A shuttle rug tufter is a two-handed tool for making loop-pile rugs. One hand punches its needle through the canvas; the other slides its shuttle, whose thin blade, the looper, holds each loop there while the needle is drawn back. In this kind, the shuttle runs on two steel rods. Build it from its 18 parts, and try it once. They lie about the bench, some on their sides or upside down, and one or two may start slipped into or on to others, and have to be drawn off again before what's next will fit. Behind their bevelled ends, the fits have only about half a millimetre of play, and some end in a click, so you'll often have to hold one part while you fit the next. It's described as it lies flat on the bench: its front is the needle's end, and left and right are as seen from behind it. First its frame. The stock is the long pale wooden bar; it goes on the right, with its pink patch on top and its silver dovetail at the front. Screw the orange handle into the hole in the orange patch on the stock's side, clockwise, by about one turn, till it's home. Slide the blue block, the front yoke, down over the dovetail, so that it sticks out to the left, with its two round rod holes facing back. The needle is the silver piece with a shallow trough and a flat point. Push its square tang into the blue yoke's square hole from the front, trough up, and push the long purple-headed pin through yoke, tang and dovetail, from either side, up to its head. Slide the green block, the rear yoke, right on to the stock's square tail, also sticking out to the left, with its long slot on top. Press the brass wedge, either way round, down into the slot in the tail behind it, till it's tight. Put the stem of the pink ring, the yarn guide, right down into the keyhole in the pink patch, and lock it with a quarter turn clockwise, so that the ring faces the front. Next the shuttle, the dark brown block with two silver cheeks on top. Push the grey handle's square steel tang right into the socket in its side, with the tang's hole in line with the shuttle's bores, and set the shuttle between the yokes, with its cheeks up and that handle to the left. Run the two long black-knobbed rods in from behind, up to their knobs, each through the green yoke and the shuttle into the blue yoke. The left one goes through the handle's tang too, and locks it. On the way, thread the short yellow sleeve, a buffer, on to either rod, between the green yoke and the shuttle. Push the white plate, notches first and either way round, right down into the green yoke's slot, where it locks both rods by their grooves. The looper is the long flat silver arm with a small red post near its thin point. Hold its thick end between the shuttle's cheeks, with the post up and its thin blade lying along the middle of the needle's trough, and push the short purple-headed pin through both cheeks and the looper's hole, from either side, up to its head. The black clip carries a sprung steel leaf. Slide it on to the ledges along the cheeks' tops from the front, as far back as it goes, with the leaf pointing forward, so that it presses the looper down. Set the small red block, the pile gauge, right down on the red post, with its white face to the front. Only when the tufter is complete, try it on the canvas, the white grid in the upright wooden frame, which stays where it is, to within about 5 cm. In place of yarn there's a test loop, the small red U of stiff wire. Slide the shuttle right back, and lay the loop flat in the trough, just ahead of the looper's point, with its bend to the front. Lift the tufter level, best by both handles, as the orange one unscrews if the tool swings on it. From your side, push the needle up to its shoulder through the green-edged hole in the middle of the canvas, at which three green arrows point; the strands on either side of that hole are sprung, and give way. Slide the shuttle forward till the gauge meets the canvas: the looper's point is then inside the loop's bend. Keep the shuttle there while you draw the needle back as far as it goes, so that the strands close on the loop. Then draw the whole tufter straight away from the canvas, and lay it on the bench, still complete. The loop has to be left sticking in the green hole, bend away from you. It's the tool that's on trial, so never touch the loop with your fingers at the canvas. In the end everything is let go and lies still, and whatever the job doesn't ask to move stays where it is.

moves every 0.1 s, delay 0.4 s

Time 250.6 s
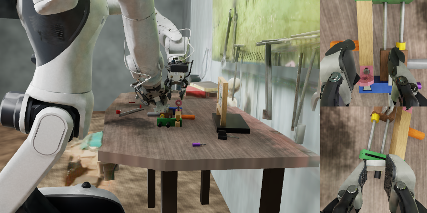C513 R502561509512564576595469510023e484462408 L518564532496586450400500507038e476463610

R505509505504502507490e502515504
R502510504502501504490
R501505503
R499501502
R499498503
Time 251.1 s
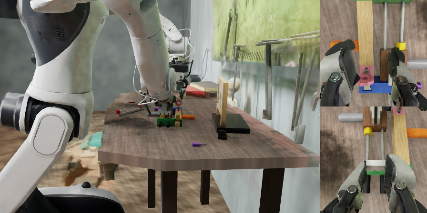C513 R507565512507551586600497494023e485472409 L518564532496586450400500507038e476463610

R499498503
R499498503
R499498503
R499499502
hold
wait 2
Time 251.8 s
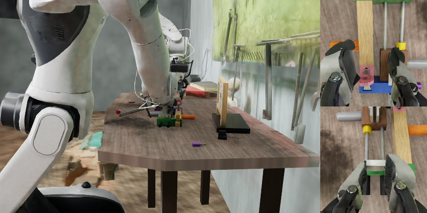C513 R508567512507550586600499493023e485475410 L518564532496586450400500507038e476463610

hold
R500501501
R500502501501499500490
R500503500
R501505499
R501506500
R502506499
R502506499
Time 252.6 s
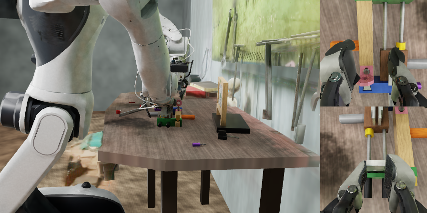C513 R507567513505549587600500494023e486475410 L518564532496586450400500507038e476463610

R501508498
R501509498
R500510496
R500509495
R500508495
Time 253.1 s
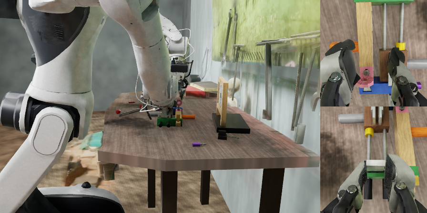C513 R507569514505548588600500494023e486477411 L518564532496586450400500507038e476463610

R500508495
R500508495
R500508495
R500508495
R500508495
R500508495
R500508495
R500508495
R500508495
R500508495
R500508495
R500502497501499499490
R501497499503499498490
R502497498503499497490
R502497497504499497490
R503500496
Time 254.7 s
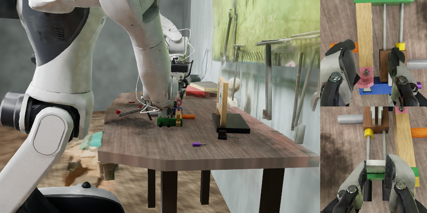C513 R508569515505547588600499494023e486477412 L518564532496586450400500507038e476463610

R503502496
R502501498
R502501498
R501501498
R501501498
